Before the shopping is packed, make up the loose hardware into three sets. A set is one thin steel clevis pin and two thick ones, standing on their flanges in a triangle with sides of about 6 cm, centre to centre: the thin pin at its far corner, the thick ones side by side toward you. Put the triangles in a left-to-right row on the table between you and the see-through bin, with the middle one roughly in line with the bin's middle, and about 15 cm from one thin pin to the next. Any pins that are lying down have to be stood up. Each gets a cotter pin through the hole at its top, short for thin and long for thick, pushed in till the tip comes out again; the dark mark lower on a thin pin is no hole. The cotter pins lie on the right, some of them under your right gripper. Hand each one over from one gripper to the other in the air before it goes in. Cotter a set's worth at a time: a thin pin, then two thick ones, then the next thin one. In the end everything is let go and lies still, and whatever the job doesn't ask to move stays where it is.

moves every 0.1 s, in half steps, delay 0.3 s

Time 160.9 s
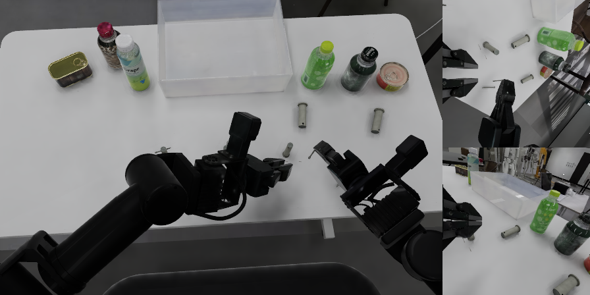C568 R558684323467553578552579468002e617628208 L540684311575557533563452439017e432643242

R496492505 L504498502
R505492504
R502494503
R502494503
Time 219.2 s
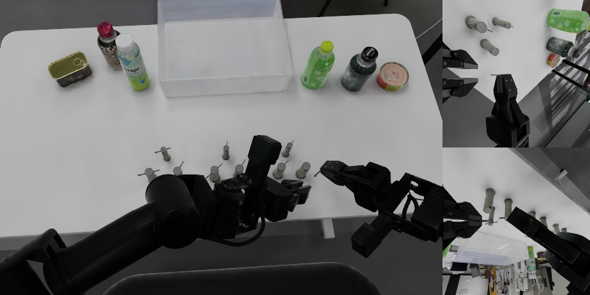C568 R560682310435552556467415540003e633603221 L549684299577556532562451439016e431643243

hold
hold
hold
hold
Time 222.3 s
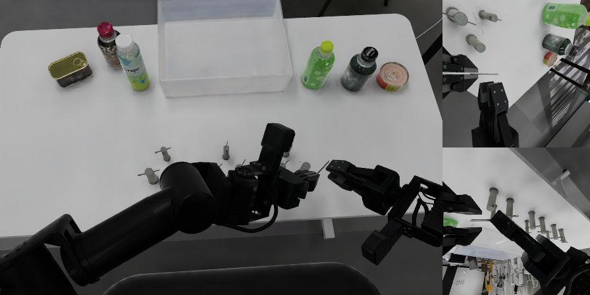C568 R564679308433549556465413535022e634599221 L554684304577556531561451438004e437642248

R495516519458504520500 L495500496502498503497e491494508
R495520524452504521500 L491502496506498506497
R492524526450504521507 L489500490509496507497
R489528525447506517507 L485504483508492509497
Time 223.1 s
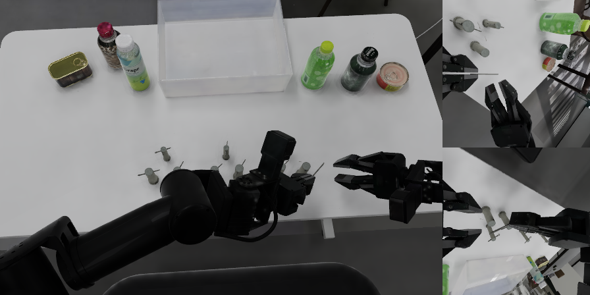C568 R567686310423558527483441579028e626612230 L551684303571559539568459439004e435642247

R482530517446504507505 L476506463514488520497
R483526515446504504500 L476508463514488520497
R475532517463504501500 L479506464511490519497
R470538516479502501500 L480506466509492518497e499504491
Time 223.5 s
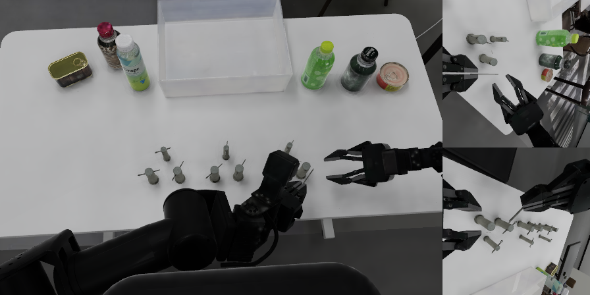C568 R564692313419559506490477597033e617620240 L546684298558562553578476442004e433644242

R461546505491502501500 L484504473509494515497e501502495
R456548501 L487504478508494514497
R462538495 L490504483503496510497
R469526495 L496504481501498506497
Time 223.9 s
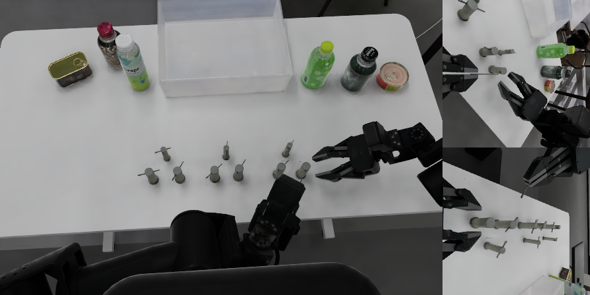C568 R559699316419558494492499600036e607625248 L541685293545564563585492448004e433645239

R486514497500500500465 L498502489
R495506496500498500465 L501502490
R501504497499498498476 L501502495
R501504497499500498481 L501504495
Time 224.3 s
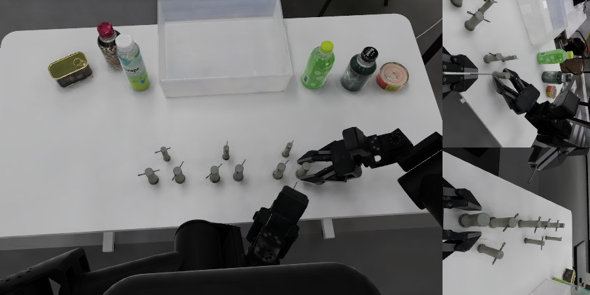C568 R552705316418557494493500600030e602628250 L538685291538564567587500451004e434646238

R499504498500500500481 L500504496
R501504497500500500481 L500504496
R501502497 L506518506
R501500497 L509532515
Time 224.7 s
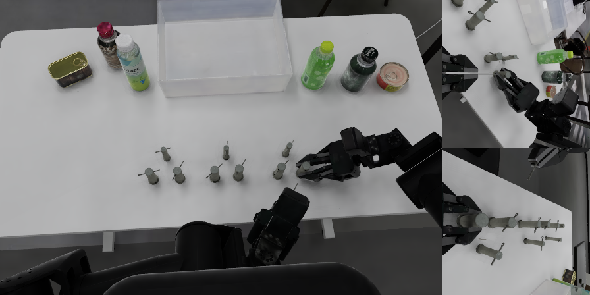C568 R552705316418557494492500600019e601628250 L539685291538564567587500451004e434646237

R500500500499512498490 L516544527
R500500500499522498490 L520554537
R501500495499534498490 L518544534
R500500496500542500490 L515528529
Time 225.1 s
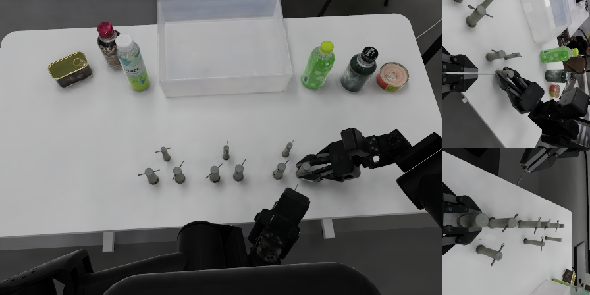C568 R552705316418558495494500600019e603628249 L540690292538565566586500450004e436646238

R498500489498532501490e535498442 L514510524
R497500490499522503490e518504459 L513502522
R498502497499512503490 L511494522
R500504496 L510492520
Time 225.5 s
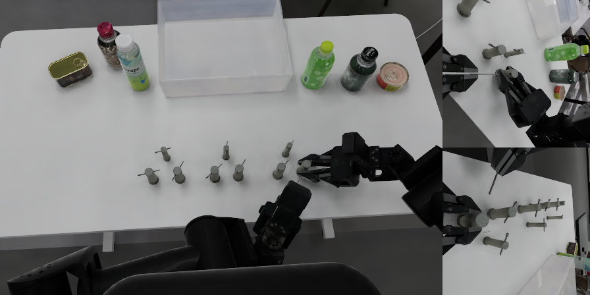C568 R552705317420558514517499599019e612626240 L543698297538565566587500450004e440646239

R501504497 L505494513
R502504499 L504496507e501494513
L500498504e498494513
L500498507
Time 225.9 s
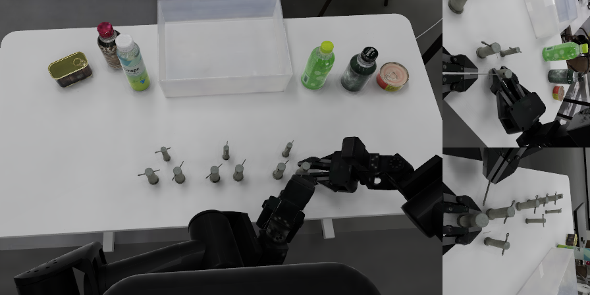C568 R552705316421557521526500597019e614626235 L545698300538565566587500450004e442646241

L499500505
L500498504
L499496503
hold
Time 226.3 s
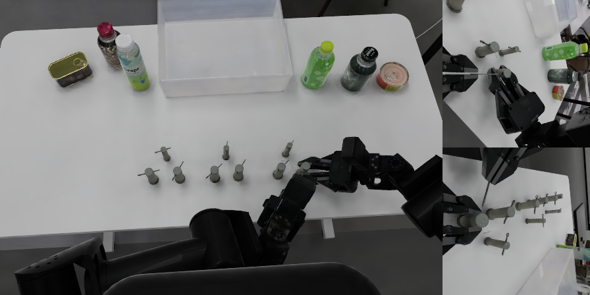C568 R552705316421557521526500597019e614627235 L545698300538565566587500450004e443645242

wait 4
L504500502
L507500508502498499497
L507500508
L506500506
L505500504
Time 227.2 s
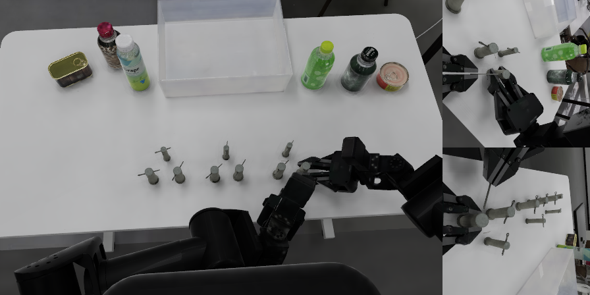C568 R552705316421557521526500597019e614627235 L545698301538564566587500450004e443645242

L505500504
L502500503
L502498503e501494513
L503498505e502492515
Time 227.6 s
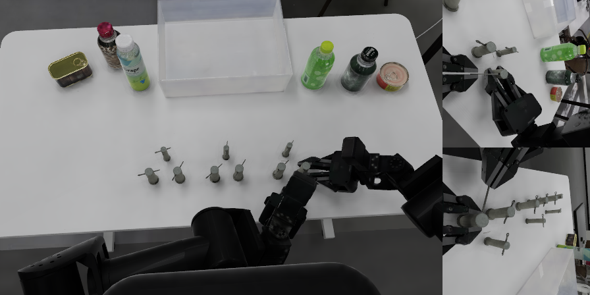C568 R552705316421557521526500597019e614627235 L546698302538564567587500451004e444645243

L501500506
R501504497 L501500506
R501504497 L502500503
R501504497
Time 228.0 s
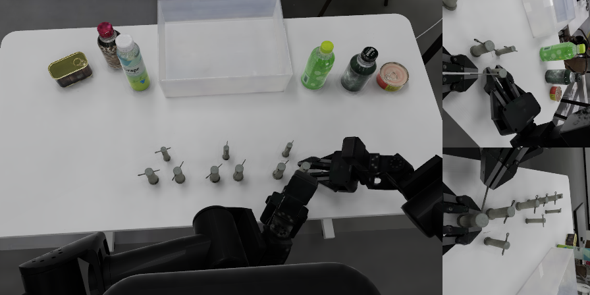C568 R552705316421557521526500597019e614627235 L546698303538564567587500451004e444644244

hold
hold
hold
hold
hold
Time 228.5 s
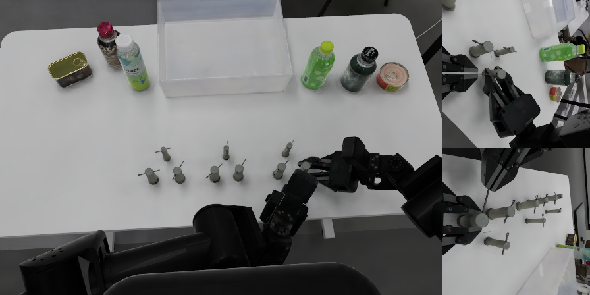C568 R552705316421557521526500597019e614627235 L546698303538564567587500451004e444644245

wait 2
L503502505
L506502510
L507500512
L506500515
L506500515
L505500513
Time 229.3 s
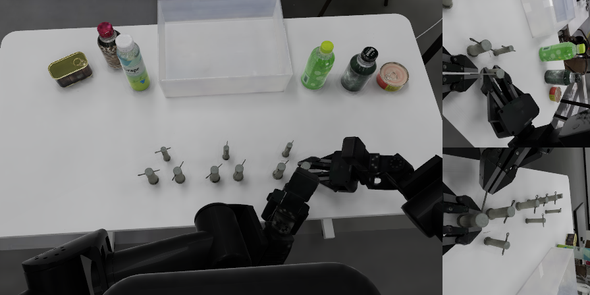C568 R552705316421557521526500597019e614627235 L547698304538564567587500451004e445644245

L506500510
L505500513
L505500513e507490519
L505500513e507490519
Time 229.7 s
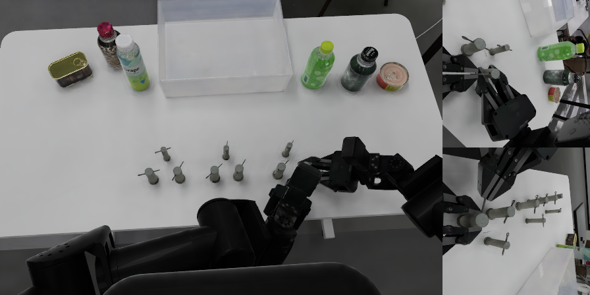C568 R552705316421557521526500597019e614627235 L549698307538564567587500451004e447643247

L505500513
L506500510
L503500505
hold
